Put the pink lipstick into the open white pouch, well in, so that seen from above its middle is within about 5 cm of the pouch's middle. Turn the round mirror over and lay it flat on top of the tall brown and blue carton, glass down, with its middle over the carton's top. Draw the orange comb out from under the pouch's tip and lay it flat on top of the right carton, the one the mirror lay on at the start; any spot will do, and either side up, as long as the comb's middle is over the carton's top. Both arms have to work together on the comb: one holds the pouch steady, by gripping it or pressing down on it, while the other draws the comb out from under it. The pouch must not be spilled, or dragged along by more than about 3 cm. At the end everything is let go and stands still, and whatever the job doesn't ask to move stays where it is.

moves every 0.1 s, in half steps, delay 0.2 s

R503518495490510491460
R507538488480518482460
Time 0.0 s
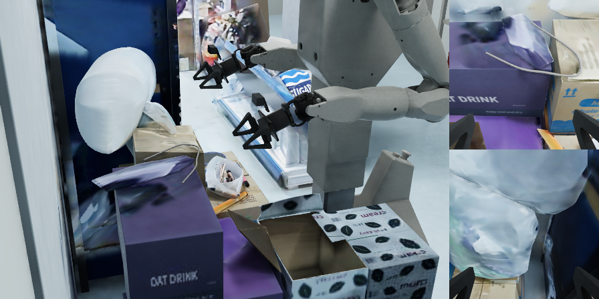C525 R477676756411537474473502596089e632666789 L509676636411537475474503596089e660666684

R510546480473522478460
R511550476471522478460e506500448
R510548480473524478462e501500465
R510548480477520479478
R508548486477520479500
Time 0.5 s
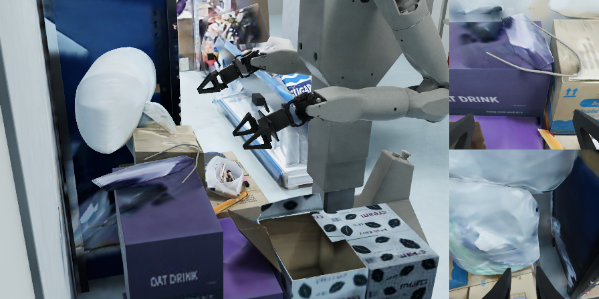C525 R479686752413546482494527596002e634665776 L509676636411537475474503596089e660666684

R511548476473522478500e498498452
R511546476473522478500e494500469
R505526489487510488500e494504507 Le500500500
R501508502e494506529 Le500500500
R503520495492508492500
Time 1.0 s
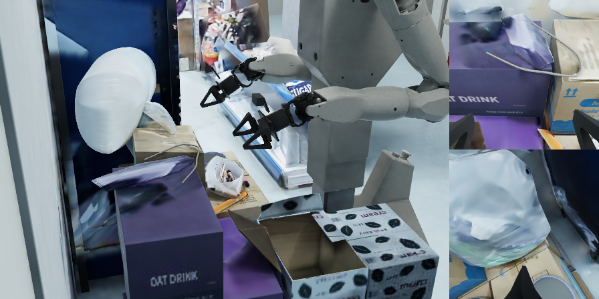C525 R481697749420558487517544588000e633665767 L509676636411537475474503596089e660666684

R503520495492506492500e494504515 Le500500500
R506530487485514488500e493502496
R504518485489506493500e493506519 Le500500500
R505528497489512489500
R507536488480516482500
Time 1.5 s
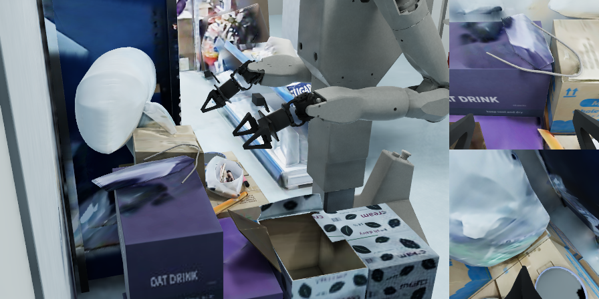C525 R482701748423562488528551582000e631666768 L509676636411537475474503596089e660666684

R505528489485512486500e488506505 Le500500500
R504526478483512487500e485508517
R501516488489506493500e488510538 Le500500500
R501528502489512489500
R505538491482516483500
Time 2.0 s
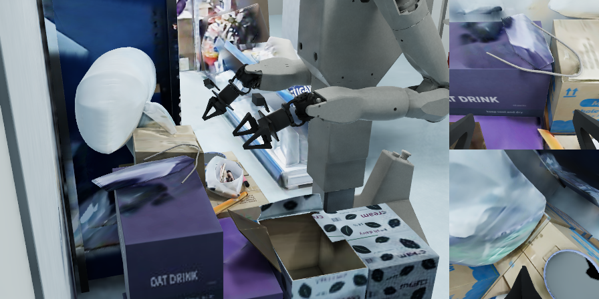C525 R483708745429569487543558569000e629667766 L509676636411537475474503596089e660666684

R503530488487512486500e484508514 Le500500500
R500530475485514488500e481510526
R499540479481514487500e478512521
R499536502489512489500
R499532496489510489500
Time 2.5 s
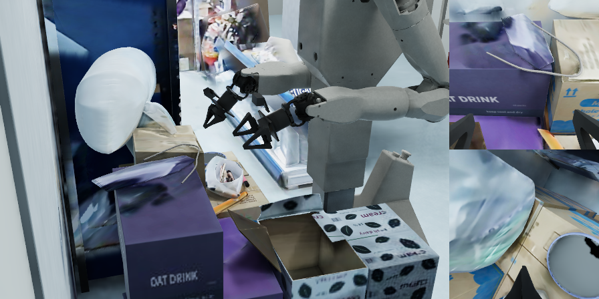C525 R483716742435575485559561553000e626668766 L509676636411537475474503596089e660666684

R502532484485512486500e478510519
R497528481485514488500e474512535
R497518497493504494500
R496518515497506495500
R500518500494506492500e483508539
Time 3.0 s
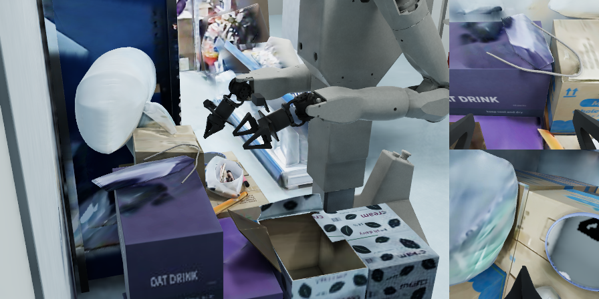C525 R483722739441579482569561540000e621670769 L509676636411537475474503596089e660666684

R503520488492506492500e481510549
R498516493495502495500
R494518515497506495500
R499516502495506495500e485506531
R503512488493502494500e485506540
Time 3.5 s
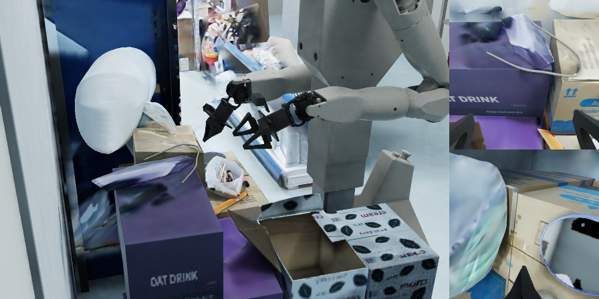C525 R482727740444581481574559532000e618671774 L509676636411537475474503596089e660666684

R501506496
R497504518
R500504506
R504502499
R504502499
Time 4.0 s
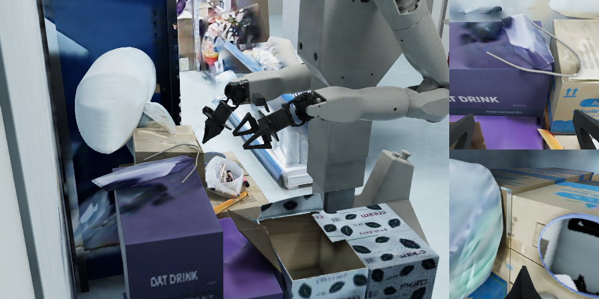C525 R482728739446581479576558528000e616672778 L509676636411537475474503596089e660666684

hold
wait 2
R488518497503500495500
R477534494505500489500
R462546488506500485500
R453544483506502485500e418516503
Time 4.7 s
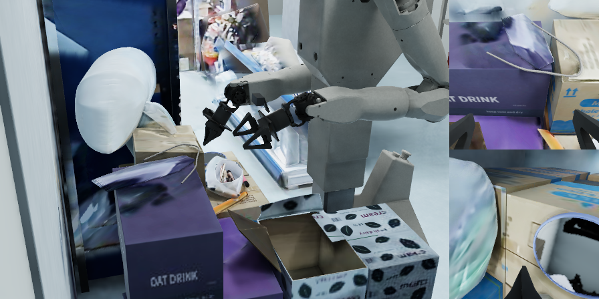C525 R482733738450585481579553530000e612673778 L509676636411537475474503596089e660666684

R458538487505502489500e428512514
R469532494504498493500
R483532510
R497534505
R517522505e504500522 Le503500488
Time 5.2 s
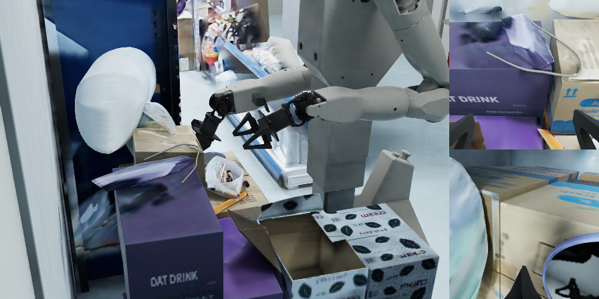C525 R474741735458589484584545532000e600675778 L509676636411537475474503596089e661666683

R531508508e519498530 Le503500488
R538502514 L504512516495512497460
R540504519 L510524532489524493460
R544506514 L514534541488530491460
R546506514 L517540536487530488479
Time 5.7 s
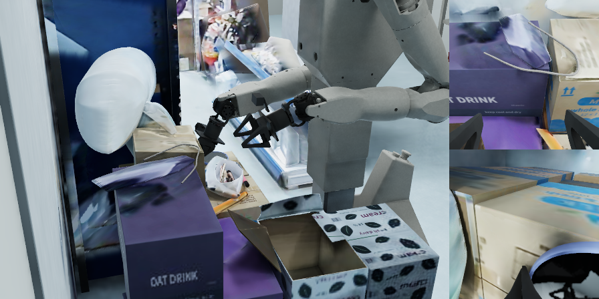C525 R480744736458589484583545532000e603675781 L509677639409537481481505598053e663665679

R546506514e534492528 L515538537486530490495
R546506514e533492530 L514534539486530490500
R543506516 L517534538486530490500
R546506514 L515534537488530491500
R528482510 L515536535488530491500
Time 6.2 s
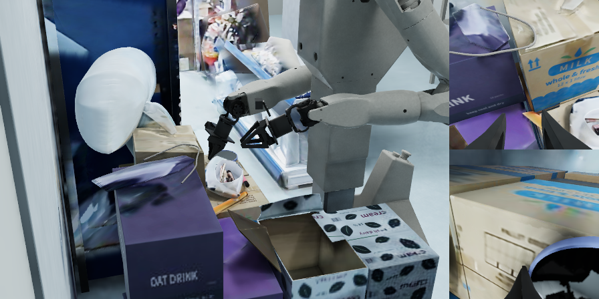C525 R489744738457589484583546532000e611673786 L512686649410544500508517598032e669661663

R513460506 L515536535486530490500
R512456507495500511540 L515534537486530492500
R516460509489500526540 L513532537486530492500
R546482521488498528540 L512530534488530493500
R565498528489498526520 L512530534488530493500
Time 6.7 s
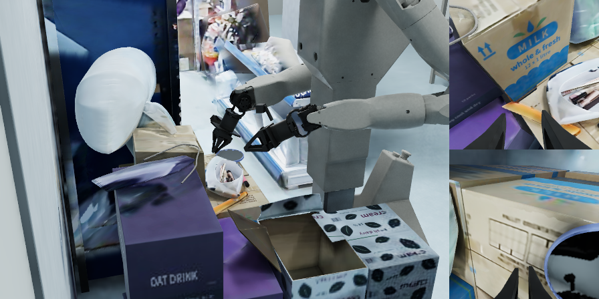C525 R492734739448583480578555529030e620670790 L516695660417552518535526590032e670657648

R565496528488498528507 L510532532486528492500
R557490526488498530500 L512532534486530490500
R554486523487498532500 L510530532488530491500
R553488525488498530500 L507530527486528492500
R554490523488498530500 L505530526485528494500
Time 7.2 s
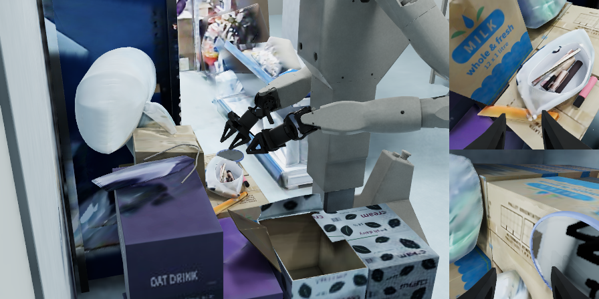C525 R504731744428562471558578523049e638661798 L520703671428561533560530574032e665655635

R552496522488498530500 L505530528488530493500
R551504520488498528500 L503532528488528493500
R550510522489500526500 L500534525487526494500
R551514520488500528500 L500542531488528493500
R551520518488498530500 L499546533488528493500
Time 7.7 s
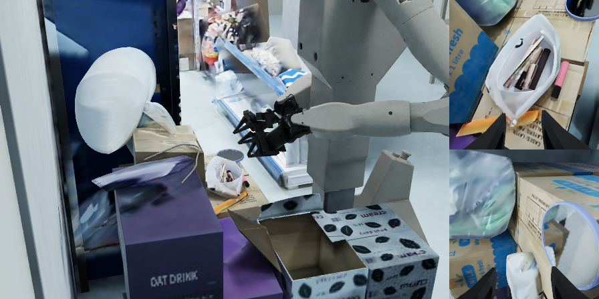C525 R515727748413534464532594512049e648654803 L522711680442570542578533553032e656655625

R536524512494498515500 L492528514493516496500
R525524509495498511500 L489520510494514498500
R515510504493498519500 L494526513493516496500
R514516502493500519500 L501532521493516494500
R512518503495500509500 L493518511494510498500
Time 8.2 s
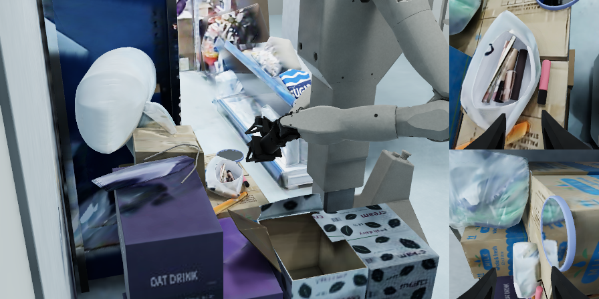C525 R523730752409512461511599505049e650653803 L523720687455576546588531535032e647657622

R506516500496500507500 L492512506496508499500
R502514499496500507500 L495512509497508497500
R497516497496500507500 L499514512497508497500
R499516498498498506500 L499514512498508499500
R501514498498498506500 L497512510498508499500
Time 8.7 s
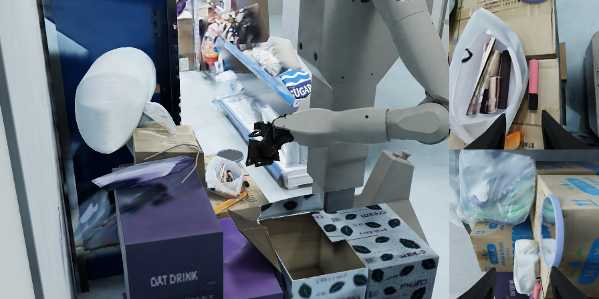C525 R525734753408504461504600502049e647655802 L522725689461580546592530526032e641658622

R501512496496500507500 L500514508497508497500
R501512498497500505500 L498510508499506498500
R499508498 L497504505
hold
hold
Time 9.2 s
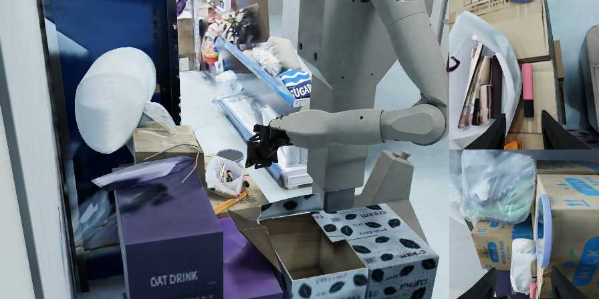C525 R526738752408500460500600500049e644657801 L522727691464581547593530521032e639659622

hold
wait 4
R492514498500500500487 L498520493501500502491
R483526495500500500487 L496540484505500505490
R473530493500500500493 L494556476505500505495
R468522489 L495562474507500504500
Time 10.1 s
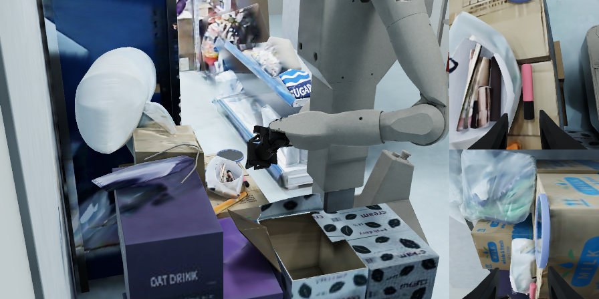C525 R525740752408500460500600500036e642659800 L521730690463579548593532520022e638660623

R470514490 L493550488505498503500
R474508489 L492538500
R476504489 L491520518
R476502489 L488512530
R485500494500500500464 L491506518501500502487
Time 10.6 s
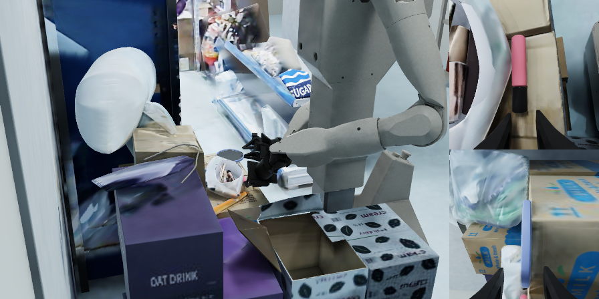C525 R518743750408499460499600500036e636663797 L521743688462577551592532521022e638661625

R494500498500500500464 L494502507501500502487
R500502500502500499479 L499500498500500500494
R502502501502500499492 L500500494500498500494
R502498501500498500492 L497500495499498502494
R502500501500498500492 L499500496
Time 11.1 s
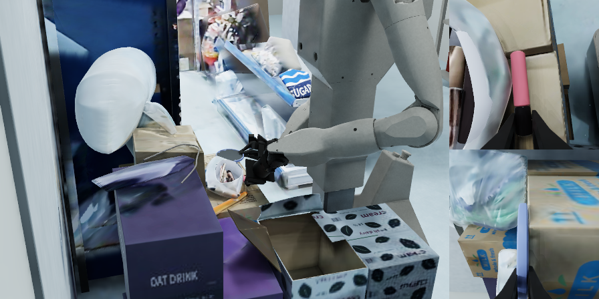C525 R515744749408499460499600500009e635664796 L520743692461576552592532521015e637663628

R502480501 L512482501
R500456500 L525464507
R500430500 L521438506
R497420503e545472510 L511422505
R497426503e540474506 L500422500
